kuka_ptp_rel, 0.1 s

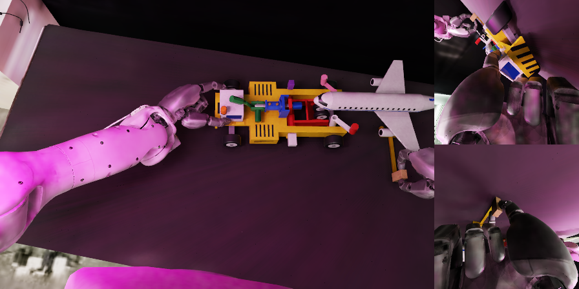R joints 111 -47 -82 79 -68 -28 4, 452 -409 34, 1 -1 -100, -100 4 -1, 20, tips -46 -82 197, -44 -110 197, -26 -78 97, -6 -81 91, 13 -87 80. L joints 67 -28 -17 60 -44 -27 14, 545 36 56, 11 -82 -57, 97 21 -11, 64, tips -57 63 195, -60 141 196, -28 80 95, -8 83 91, 11 89 80. Camera 220 2 802, 30 5 -95, 16 -99 0

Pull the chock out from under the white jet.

R: PTP_REL {A1 0.99, A2 -0.67, A3 -1.03, A4 1.43, A5 -0.80, A6 -0.59, A7 -0.58}
R: GRIP(0.0)
L: GRIP(21.3)
